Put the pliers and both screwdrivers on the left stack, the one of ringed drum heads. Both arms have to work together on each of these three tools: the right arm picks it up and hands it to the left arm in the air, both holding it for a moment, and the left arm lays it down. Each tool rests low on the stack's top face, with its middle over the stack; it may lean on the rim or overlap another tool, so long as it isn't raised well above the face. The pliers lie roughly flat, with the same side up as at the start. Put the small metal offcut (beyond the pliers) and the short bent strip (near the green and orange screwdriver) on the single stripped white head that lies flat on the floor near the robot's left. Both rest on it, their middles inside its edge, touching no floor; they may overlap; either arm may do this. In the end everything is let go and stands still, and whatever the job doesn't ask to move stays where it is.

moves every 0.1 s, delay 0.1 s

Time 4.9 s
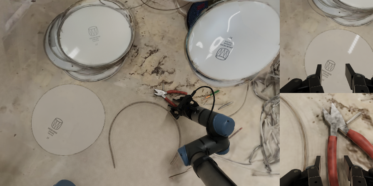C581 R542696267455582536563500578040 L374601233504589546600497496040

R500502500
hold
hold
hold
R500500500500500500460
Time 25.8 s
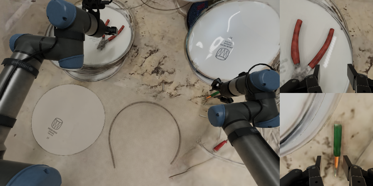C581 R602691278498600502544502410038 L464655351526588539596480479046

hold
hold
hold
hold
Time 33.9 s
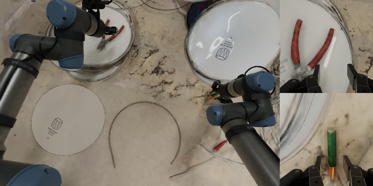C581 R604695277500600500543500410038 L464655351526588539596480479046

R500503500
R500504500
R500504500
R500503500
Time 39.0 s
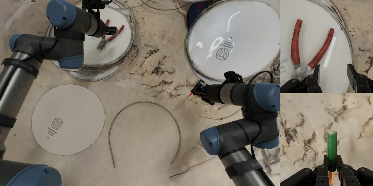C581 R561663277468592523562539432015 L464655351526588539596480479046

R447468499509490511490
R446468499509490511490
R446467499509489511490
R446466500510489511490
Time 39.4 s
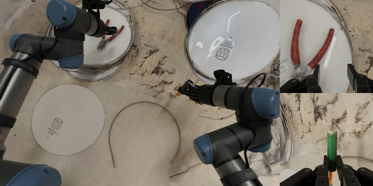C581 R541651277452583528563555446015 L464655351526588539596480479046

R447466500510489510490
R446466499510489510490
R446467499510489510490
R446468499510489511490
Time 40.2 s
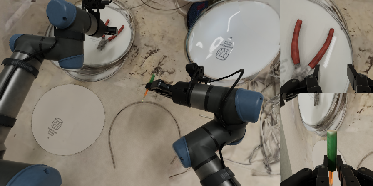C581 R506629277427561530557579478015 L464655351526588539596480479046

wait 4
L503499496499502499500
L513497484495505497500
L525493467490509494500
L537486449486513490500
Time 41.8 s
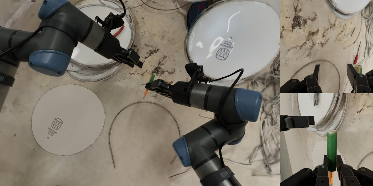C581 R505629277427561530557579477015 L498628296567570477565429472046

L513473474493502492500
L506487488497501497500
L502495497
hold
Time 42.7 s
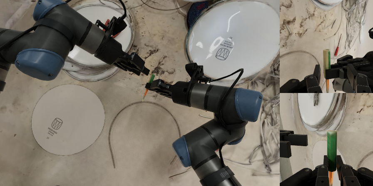C581 R505629277427561530557579477015 L502620287573562470557421477046

L532540487
L521527490
L506508497
hold
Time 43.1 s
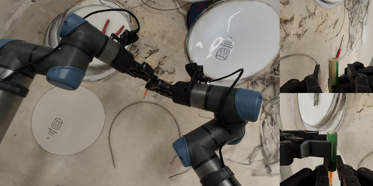C581 R505629277427561530557579477015 L511630283573561470557421478046

hold
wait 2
L500500500500500500460
L500500500500500500460
L500500500500500500460
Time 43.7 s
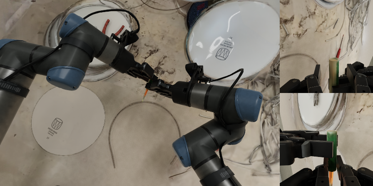C581 R505629277427561530557579477015 L511630283573561470557421478036

L500500500500500500473
L500499500500500500485
L500499500500500500485
L500500500500500500485
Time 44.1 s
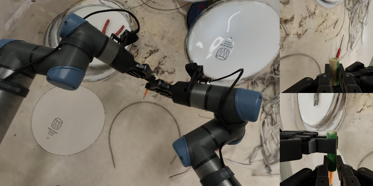C581 R505629277427561530557579477015 L511630283573561470557421478015

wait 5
R500500500500500500523
R500500500500500500523
R515488494500500500523
R530476488500500500514
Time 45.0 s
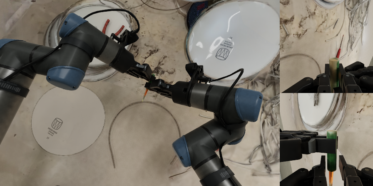C581 R506629277427561530557579477030 L511630283573561470557421478015

R526477489
R510489495
hold
hold
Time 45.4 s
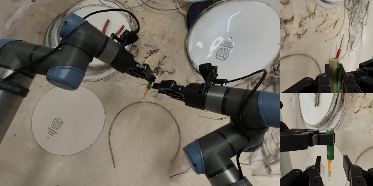C581 R513623274427561530557579477038 L511630283573561470557421478015

L496503505501500502490
L484514518503500506490
L467528538506499512490
L448541558509499518490
L431549572511499523490
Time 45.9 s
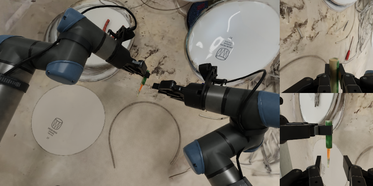C581 R513623274427561530557579477038 L503637292567570473565428475015

L414553580511498527490
L401554583511497529490
L393550582511497530490
L391544576510497529490
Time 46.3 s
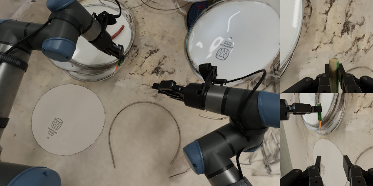C581 R513623274427561530557579477038 L472656321539591487585459468015

L396535565508497527490
L407526553507496524490
L427518538505497519490
L454510523503498512490
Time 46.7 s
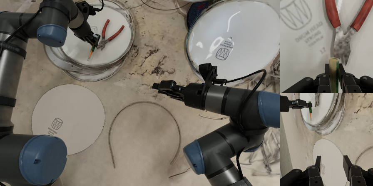C581 R513623274427561530557579477038 L436668344507600498595493469015

L480504510501499505490
L495501503
L499501500
hold
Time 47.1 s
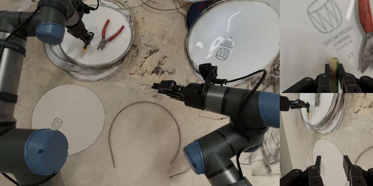C581 R513623274427561530557579477038 L428670349500600500596500471015

hold
L500498501
L500498501
hold
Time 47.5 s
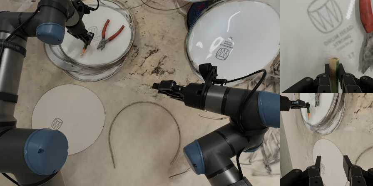C581 R513623274427561530557579477038 L427670349500600500596500471015

hold
hold
R510509497498502497500
R537532487493508492500
R576564470485516484500
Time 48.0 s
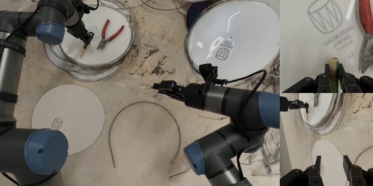C581 R515625273429563530558577475038 L427670349500600500596500471015

R612591446479523477500
R581564459485516483500
R592571440484517480500
R609583417480519476500
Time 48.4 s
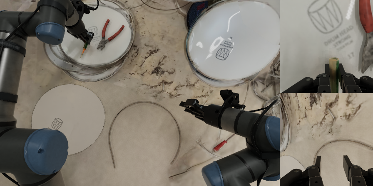C581 R546651257452583528565555447038 L427670349500600500596500471015

R595572425482517479500
R588563420483514480500
R587561410483513479500
R575552420486511482500
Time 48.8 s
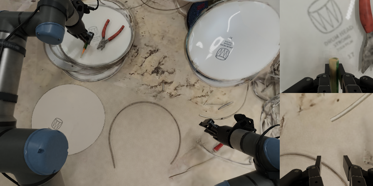C581 R581676228482597514562522425038 L427670349500600500596500471015

R552534439490507487500
R534523458492505492500
R528518466494504494500
R507505491
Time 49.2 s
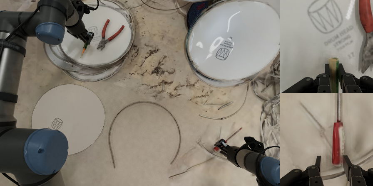C581 R601690205499600501556501417038 L427670349500600500596500471015

R501501498
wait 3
R500502500
R500503500 L500501500
R501503500 L500502500
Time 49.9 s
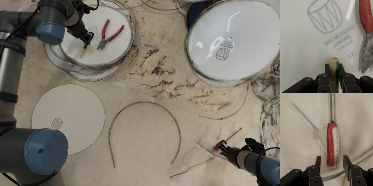C581 R602691204500600500556500417038 L427670349500600500596500471015

R501503500 L500502500
R501502500 L500503500
R501503500 L500503500
R501503500 L500503500
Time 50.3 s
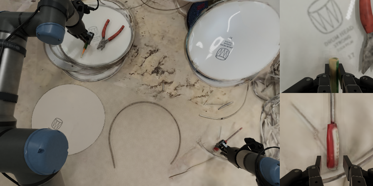C581 R602692204500600500556500417038 L427670349500600500596500471015

R501503500 L500503499
R501502500 L500503499
R501502500 L500503499
R501503500 L500501500
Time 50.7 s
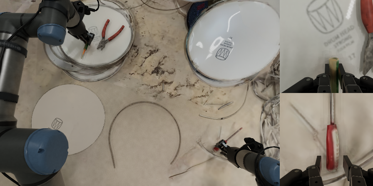C581 R602693204500600500556500417038 L427672349500600499596500471015

R501503500
R501503500 L500500500
R501502500
R500502500 L500501500
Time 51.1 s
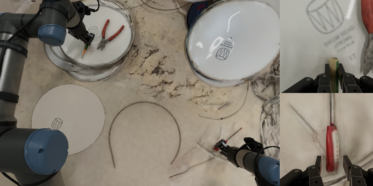C581 R603694204500600500556500417038 L427672349500600500596500471015

R500502500
R500503500 L500501500
R500503500
R500503500 L500501500
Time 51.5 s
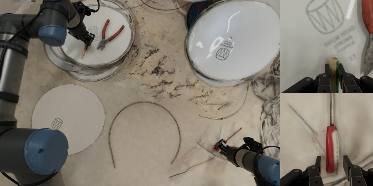C581 R603694204500600500556500417038 L427673349500600500596500471015

R500503500 L500501500
R500503500 L500501500
R500503500 L500501500
R500503500 L500501500
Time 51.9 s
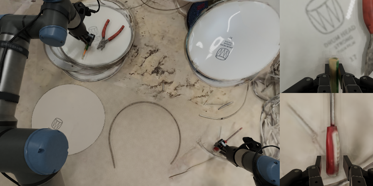C581 R603695204500600500556500417038 L427674349500600500596500471015

R500503500 L500502500
R500503499
R500503499 L500501500
R500503500 L500501500
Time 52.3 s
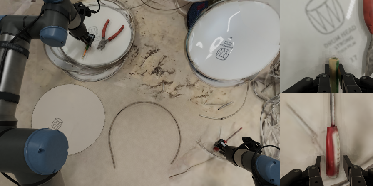C581 R603696204500600500556500417038 L427674349500600500596500471015

R500503500 L500502500
R500503500
hold
hold
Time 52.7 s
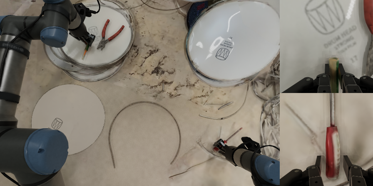C581 R603697204500600500556500417038 L427675349500600500596500471015

hold
hold
R500500500500500500462 L500500500500500500531
R500499500500500500462 L500500500500500500531
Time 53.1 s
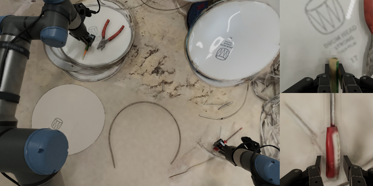C581 R603698204500600500556500417038 L427675349500600500596500471015

R500499500500500500463 L500500500500500500531
R500499500500500500476 L500500500500500500520
R500500501500500500476 L500500500500500500507
R500500501500500500476
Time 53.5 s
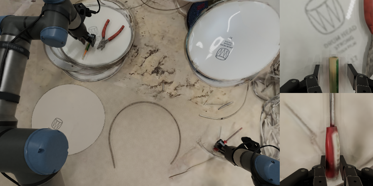C581 R603697204500600500556500417024 L427675349500600500596500471046

R500476501 L500485500
R500452500 L500470500
R485443514504497504490 L517461490499501495500
R471454526506494507490 L535463479497501491500
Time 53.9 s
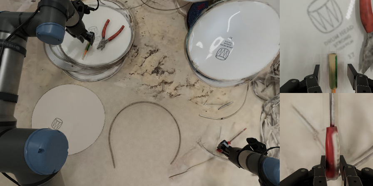C581 R602687204499600500556501417024 L428669348500600499596499471046

R461462536508492510490 L548465470496502488500
R461461535508492510490 L549465469496501488500
R461461535508492510490 L547464469496501488500
R461461535508492510490 L548465469496501488500
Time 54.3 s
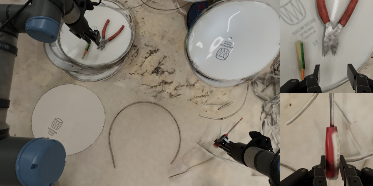C581 R590672216487599510562516423024 L443656338515599494594484470046

R461462536508492510490 L548465470496502488500
R461462535508492510490 L548464470496501488500
R461461535508492510490 L548465470496501488500
R461461535508492510490 L548464470496501488500
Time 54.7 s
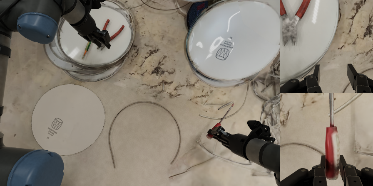C581 R575658230473595518567531432024 L460643327530595489590468470046

R461461536508492510490 L548464469496502488500
R460461536508492510490 L548465469496501488500
R461461535508492510490 L548463470496501488500
R461462535508492510490 L548464469496501488500
